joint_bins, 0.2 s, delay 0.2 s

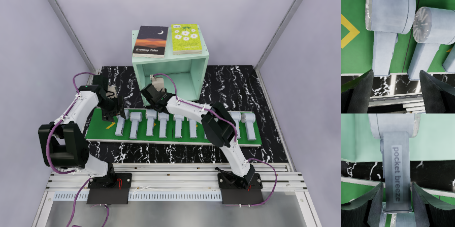R joints 51 129 104 -25 33 32, 407 86 94, 76 8 -64, 10 -99 0, 37. L joints 2 88 67 -55 10 -6, 287 288 117, 25 -15 -96, 11 -98 19, 62. Camera -117 8 853, 51 1 -86, 1 -100 -1

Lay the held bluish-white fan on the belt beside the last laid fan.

128 123 143 102 117 149 0 137 128 128 125 142 119 201
